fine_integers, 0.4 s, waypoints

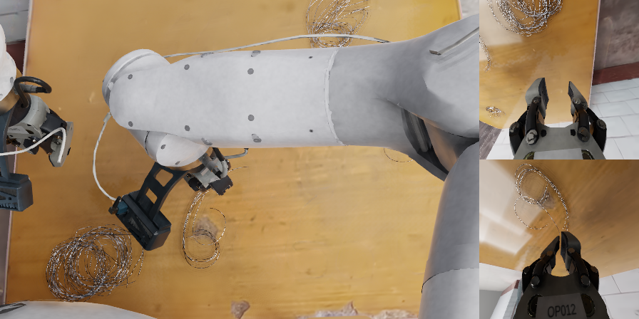R 357 -22 53, 1 1 -100, 77 64 1, 1. L 406 193 101, -9 2 -100, 18 98 0, 39. Camera 76 -198 851, 35 16 -92, -3 -98 -19
35666,-2188,5263,13299,28402,158,69,40571,19318,10134,-2820,-30338,-143,3911

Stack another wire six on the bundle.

32887,1560,3620,9044,30115,62,0,40555,19331,10117,-2836,-30336,-130,3960
